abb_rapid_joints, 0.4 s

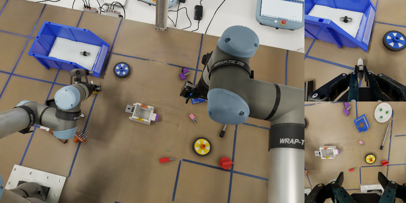R joints 89 -87 88 -84 -89 3, 483 -238 325, -14 1 -99, -7 -100 0, 87. L joints -94 -109 -129 -3 100 -15, 549 247 72, 47 13 -87, 25 -97 -1, 18. Camera 256 -122 972, 30 7 -95, 22 -98 0
T_ROB_R: MoveAbsJ [89.3,-86.7,88.2,-84.3,-89.1,3.4], vmax, fine, tool0;
T_ROB_R: g_MoveTo 87.1;
T_ROB_L: MoveAbsJ [-93.8,-109.4,-129.5,-2.6,99.8,-15.1], vmax, fine, tool0;
T_ROB_L: g_MoveTo 17.7;

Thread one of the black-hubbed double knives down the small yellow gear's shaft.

T_ROB_L: MoveAbsJ [-94.0,-111.7,-129.7,-0.4,100.4,-15.1], vmax, fine, tool0;
T_ROB_L: g_MoveTo 0.0;
